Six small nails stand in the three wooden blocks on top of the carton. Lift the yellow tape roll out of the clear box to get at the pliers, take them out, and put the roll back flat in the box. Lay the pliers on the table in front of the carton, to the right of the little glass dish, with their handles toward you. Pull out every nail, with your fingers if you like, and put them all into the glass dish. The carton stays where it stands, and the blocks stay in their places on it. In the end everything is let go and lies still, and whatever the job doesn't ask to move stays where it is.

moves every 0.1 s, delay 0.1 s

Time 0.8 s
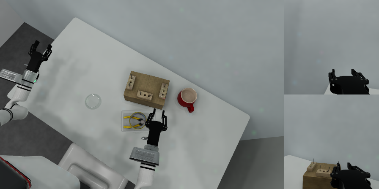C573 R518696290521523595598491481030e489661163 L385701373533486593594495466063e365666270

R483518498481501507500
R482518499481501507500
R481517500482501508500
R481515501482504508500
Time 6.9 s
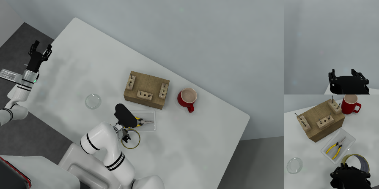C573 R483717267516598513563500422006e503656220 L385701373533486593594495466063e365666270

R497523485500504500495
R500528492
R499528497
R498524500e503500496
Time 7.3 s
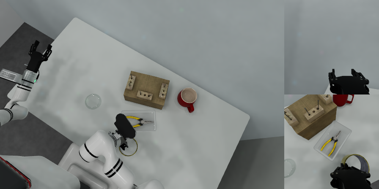C573 R483728263517598513560500420006e504657216 L385701373533486593594495466063e365666270

R498519500e504497500
R502512501
R501510501
R501509500
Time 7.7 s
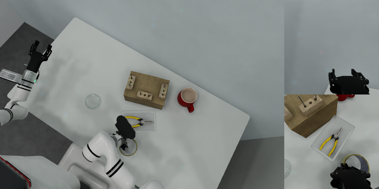C573 R483733263517598513560500420006e505657215 L385701373533486593594495466063e365666270

R499508500
R499508501
R498507501e503497504
R498507500e504496505
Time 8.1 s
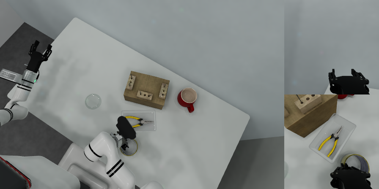C573 R482737262516598513560500420006e505657214 L385701373533486593594495466063e365666270

R501505501
R501503501
hold
hold
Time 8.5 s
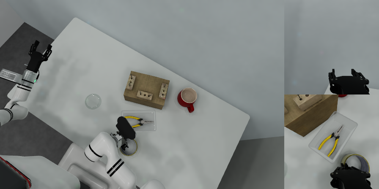C573 R483738263516598513560501420006e505657215 L385701373533486593594495466063e365666270

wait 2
R500499500499500500540
R500497500499500500540
R500484500501505499538
R500472500501511498518
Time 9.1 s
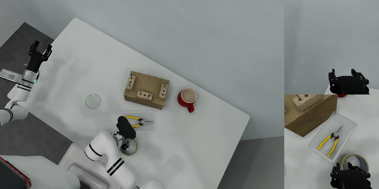C573 R483736262518598512557500418046e505656217 L385701373533486593594495466063e365666270

R501472505501512497506
R502477508501511497500
R509485514501512498500e499488520
R515491519501513498500e502485521
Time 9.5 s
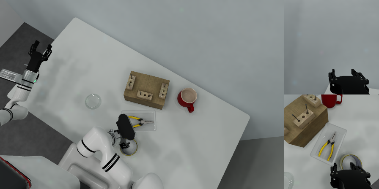C573 R485727265523597509540499408052e502654222 L385701373533486593594495466063e365666270

R522494526501514497500
R522497527501514497500
R514498520501510498500
R510498517501508498500
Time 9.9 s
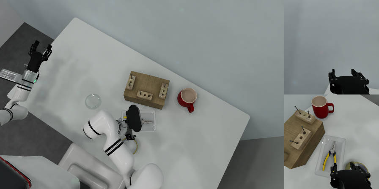C573 R494725274528596505522499402052e502650229 L385701373533486593594495466063e365666270

R511499517501508498500
R510499516501507499500e499487514
R508499513501506499500e500487513
R507497510501504499500
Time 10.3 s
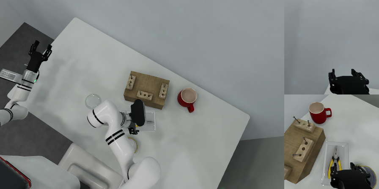C573 R498725280531595503511500401052e500646234 L385701373533486593594495466063e365666270

R505498507500503499500
R504499507500503499500
R503499507500503500500
R502500507500502500500
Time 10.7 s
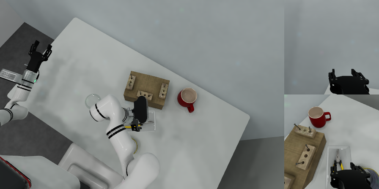C573 R501724283532595501505499400052e500644237 L385701373533486593594495466063e365666270

R503500506500502499500
R502499506501502500500e500492506
R501499505e502492505
R502499503
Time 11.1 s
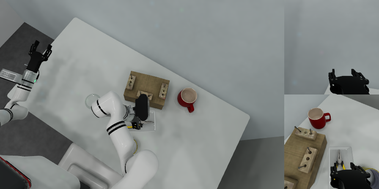C573 R502724285532595501503500400052e499642238 L385701373533486593594495466063e365666270

hold
hold
hold
R500511500
R500523500
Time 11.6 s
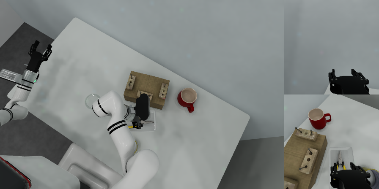C573 R503726285533595502503501400052e499642238 L385701373533486593594495466063e365666270

R498528499
R497524499
R498519499
R498515499
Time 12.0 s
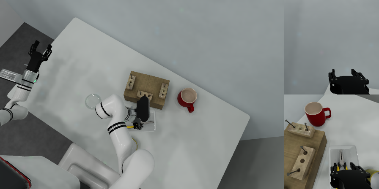C573 R503736285532595501503500400052e496644238 L385701373533486593594495466063e365666270

R498511499e496498504
R498509499e497496505
R499507502
R500507501
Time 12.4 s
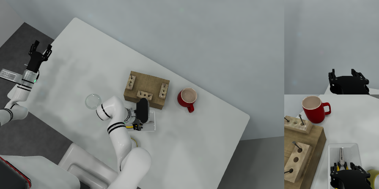C573 R503739285532595501503500400052e495645238 L385701373533486593594495466063e365666270

R498508500
R498508500
R498506500
R498503500
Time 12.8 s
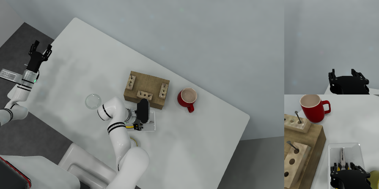C573 R502742285532595501503500400052e494645239 L385701373533486593594495466063e365666270

Re498497504
Re499496504
hold
hold
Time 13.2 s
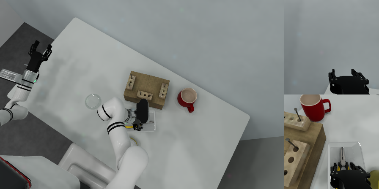C573 R502742285532595501503500400052e494645239 L385701373533486593594495466063e365666270

hold
hold
hold
R500500500500501499470
R500500500500501499470
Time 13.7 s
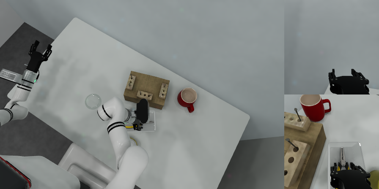C573 R503742285533594501502500400041e494644239 L385701373533486593594495466063e365666270

R498501500500500500481
R499501500500500500483
R499501500500500500483
R499500500500500500483
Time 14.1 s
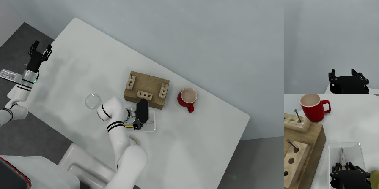C573 R502742285533594501503500400040e494644239 L385701373533486593594495466063e365666270

R499494500
R500489500
R504471500
R505456500
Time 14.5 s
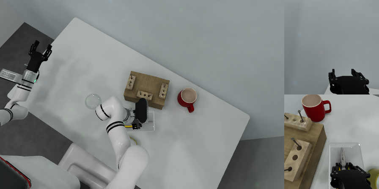C573 R501737284532595501503500400040e496642240 L385701373533486593594495466063e365666270

R505456502
R503461503
R496475507500494499490
R492486511500487499490
